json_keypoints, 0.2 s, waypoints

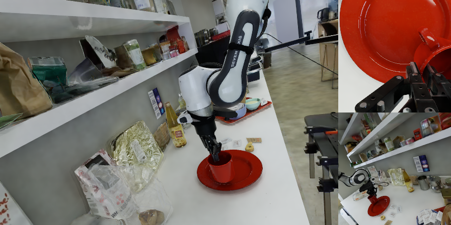R 540 124 109, -1 -2 -100, -67 75 -1, 10. Camera 332 716 525, 47 -83 -29, -87 -38 -31
{"arm": {"points": [541.2, 126.3, 228.8, 550.2, 113.0, 109.0, 530.1, 135.5, 108.8]}}

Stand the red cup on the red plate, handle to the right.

{"arm": {"points": [549.0, 91.5, 233.6, 555.6, 84.1, 113.6, 540.9, 97.5, 113.7]}}
